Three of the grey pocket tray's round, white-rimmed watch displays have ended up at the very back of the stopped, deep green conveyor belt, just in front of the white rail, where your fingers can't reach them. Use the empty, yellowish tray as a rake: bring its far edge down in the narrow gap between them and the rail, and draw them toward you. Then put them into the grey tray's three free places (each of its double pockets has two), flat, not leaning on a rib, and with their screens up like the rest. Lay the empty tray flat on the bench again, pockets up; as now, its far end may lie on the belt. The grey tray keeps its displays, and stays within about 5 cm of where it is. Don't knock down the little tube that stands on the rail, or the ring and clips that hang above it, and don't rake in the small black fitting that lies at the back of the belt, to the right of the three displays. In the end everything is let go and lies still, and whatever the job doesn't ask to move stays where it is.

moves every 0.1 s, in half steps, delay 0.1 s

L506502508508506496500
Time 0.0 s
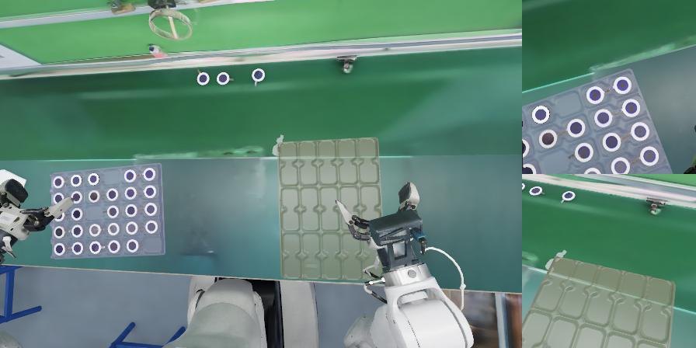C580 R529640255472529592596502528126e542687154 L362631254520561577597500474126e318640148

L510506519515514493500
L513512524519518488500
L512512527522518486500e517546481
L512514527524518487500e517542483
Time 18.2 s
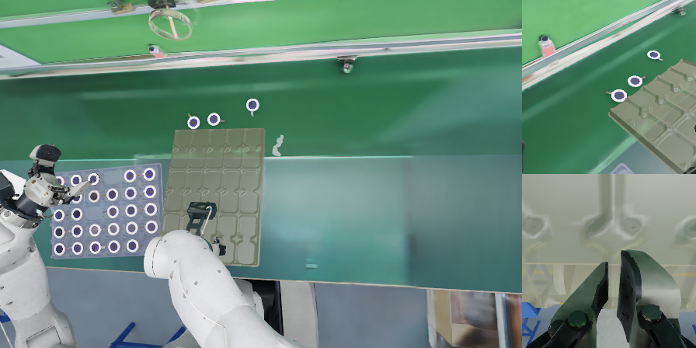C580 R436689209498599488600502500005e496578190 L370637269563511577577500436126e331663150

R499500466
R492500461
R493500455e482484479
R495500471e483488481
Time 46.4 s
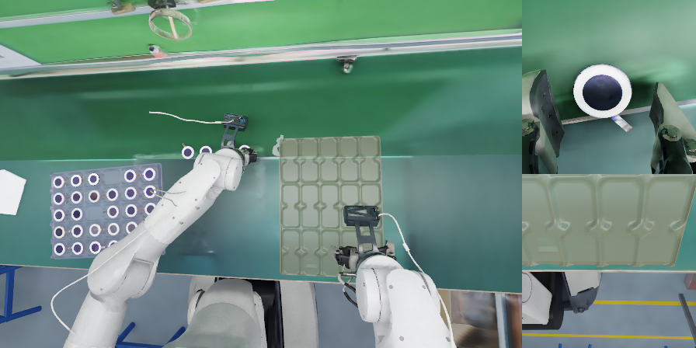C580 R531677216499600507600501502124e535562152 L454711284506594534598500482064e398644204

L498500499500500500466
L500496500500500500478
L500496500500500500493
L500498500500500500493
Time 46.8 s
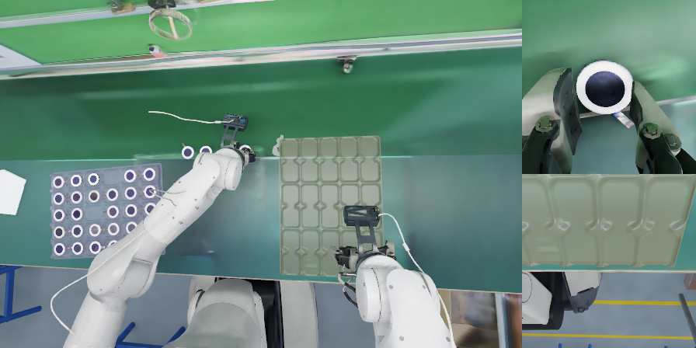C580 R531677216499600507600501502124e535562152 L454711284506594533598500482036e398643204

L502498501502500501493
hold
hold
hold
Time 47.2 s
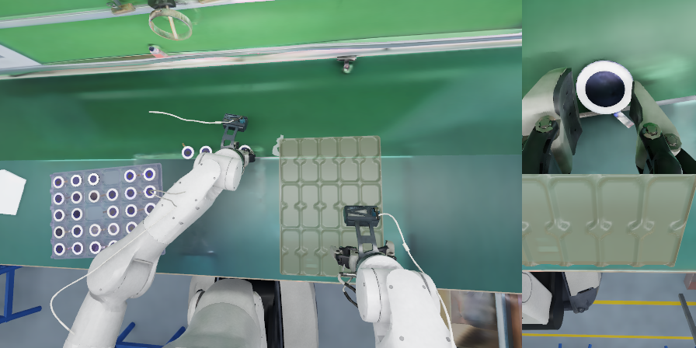C580 R531677216499600507600501502124e535562152 L454711284505594534598501482036e397643204

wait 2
L497476497
L492456493
L484442484501504498490
L480438478503510499490
L467454467503516499490
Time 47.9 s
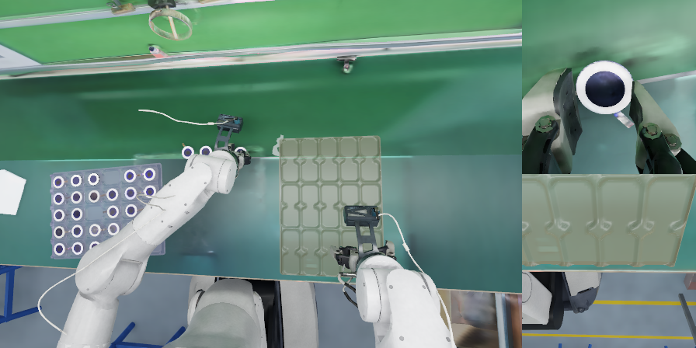C580 R531677216499600507600501502124e535562152 L451704281506594533598501481036e390642205

L462468459503520499490
L455484452500524500490
L459494449500526500490e413486488
L457496449500526500490e414482485
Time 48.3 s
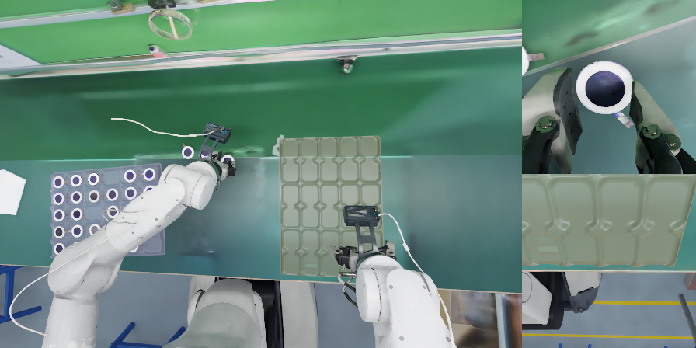C580 R531677216499600507600501502124e535562152 L443699272511594532595500468036e373642204

L451496453504526501490
L453494452502526501490
L455498448500526500490
L457496449500526500490
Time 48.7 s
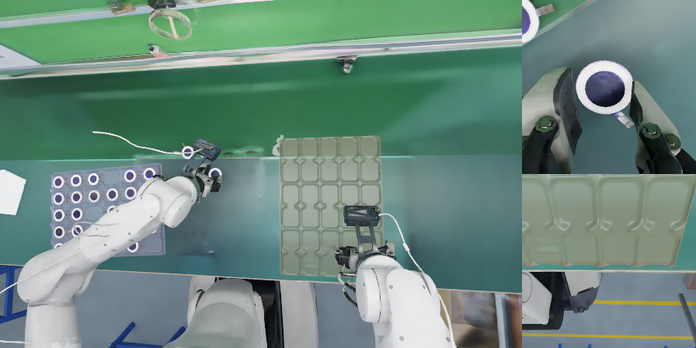C580 R531677216499600507600501502124e535562152 L433699262515594530587501451036e357640200

L457496449501524498490e431476467
L456494450501524498490e434470466
L451494453502526501490
L453496452500526500490
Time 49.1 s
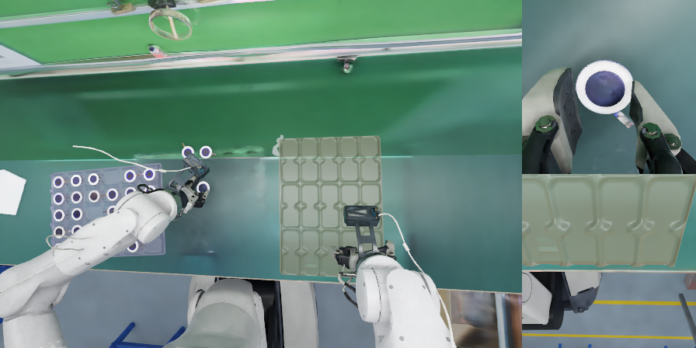C580 R531677216499600507600501502124e535562152 L423698252521594527578501437036e343637193

L454496450500524500490
L454496450500524500490
L454496450500524500490
L453496452501524498490
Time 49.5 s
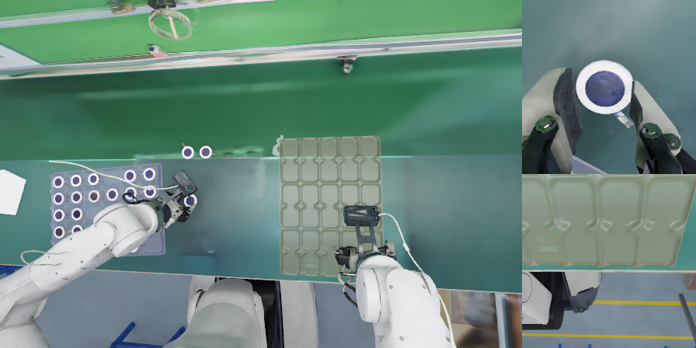C580 R531677216499600507600501502124e535562152 L413698242525594522565501424036e333634183

L453496452501524498490
L453496452500524500490
L454496450502524501490
L454496450502524501490
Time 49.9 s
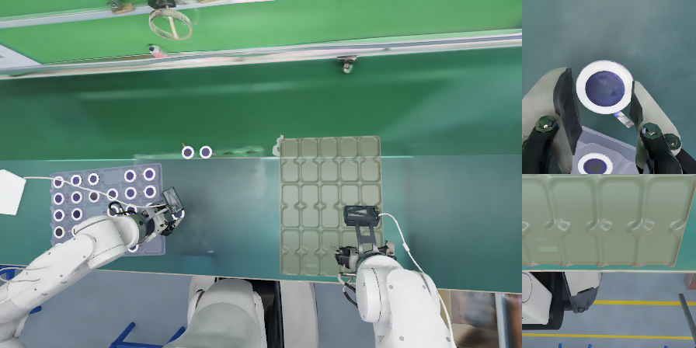C580 R531677216499600507600501502124e535562152 L404698232529594517551500414036e324629173

L452498449500524500490
L453498452500524500490
L452498451500524500490
L452498451500524500490
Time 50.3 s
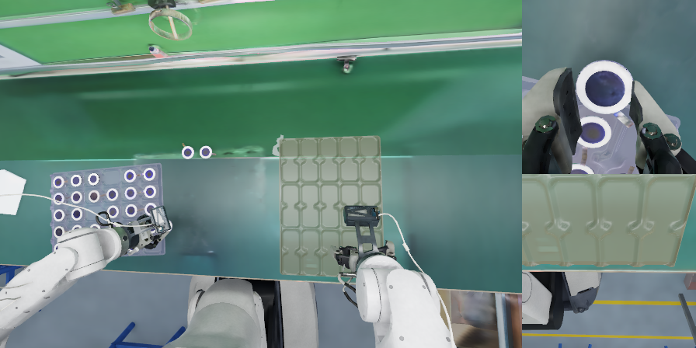C580 R531677216499600507600501502124e535562152 L394698222532594512535501406036e318624161

L453498452500522500490
L472498471500512500490
L477504475500508500490
L476506472500510500490
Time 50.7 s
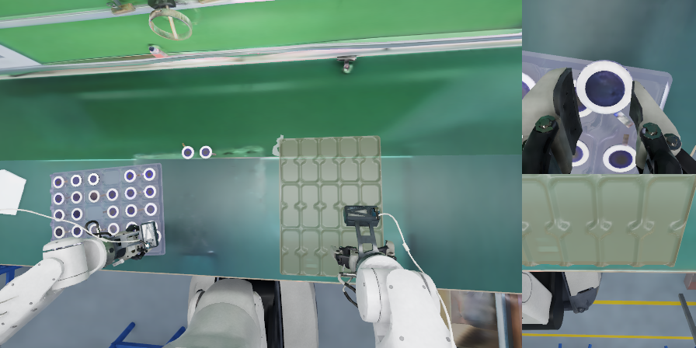C580 R531677216499600507600501502124e535562152 L386698214533594508523501403036e315619151

L472506471500508500490
L483502481500506500490
L486506485
L489506488
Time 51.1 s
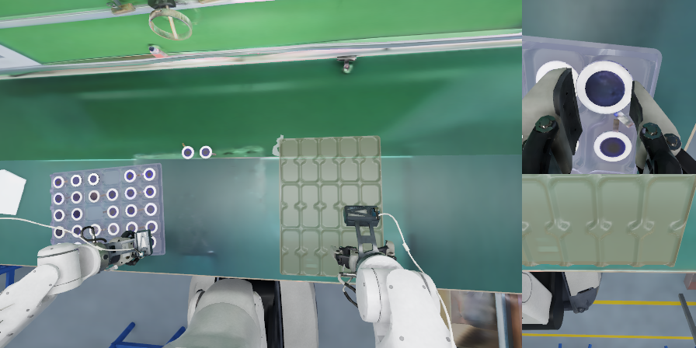C580 R531677216499600507600501502124e535562152 L382699209533594507519500402036e314617146

L490506486
L493504489
L493504489
L493504491500504500490
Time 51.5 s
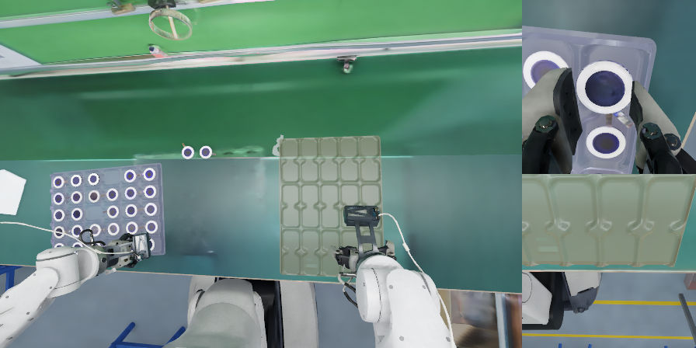C580 R531677216499600507600501502124e535562152 L379700207533594507519500402036e314615144

L493506491
L494504494
L497502497
hold
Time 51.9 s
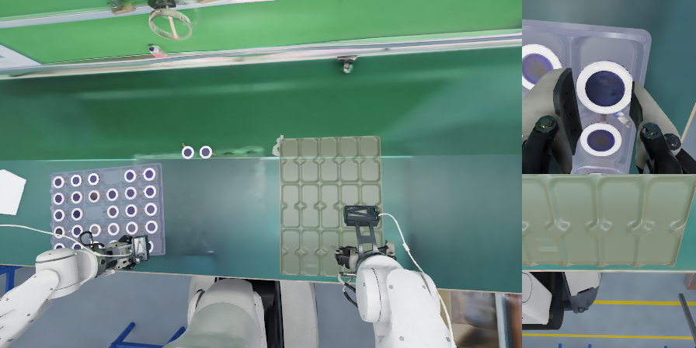C580 R531677216499600507600501502124e535562152 L378701205533594506517500402036e314615142

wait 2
L503502499502512501490
L503504499500522500490
L504506501501526498490
L503508503501528498490
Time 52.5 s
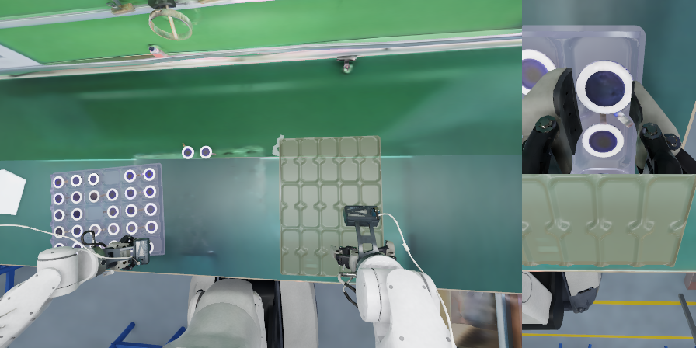C580 R531677216499600507600501502124e535562152 L378702204534594503507500400036e314615143

L503510503500520500490
L503512503500510500490
L504514501500506500490
L502512501500506500490
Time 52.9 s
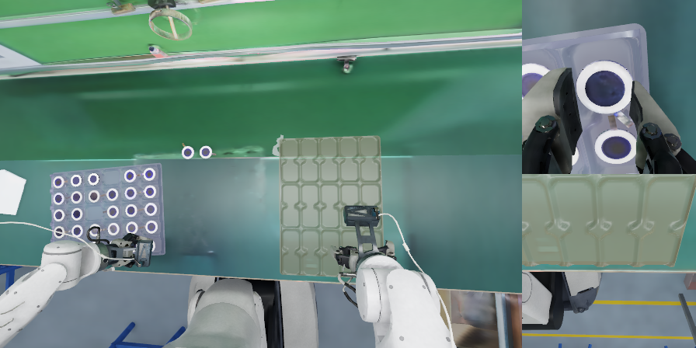C580 R531677216499600507600501502124e535562152 L378704205534594499495501400035e314617146

L502506501
hold
L502502501500500500518
L502502501500500500518
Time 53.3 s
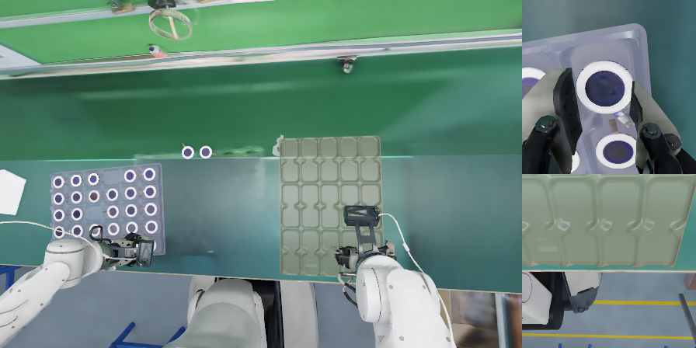C580 R531677216499600507600501502124e535562152 L378706205534594498493501400037e314618147

L502500501500500500514
hold
hold
hold
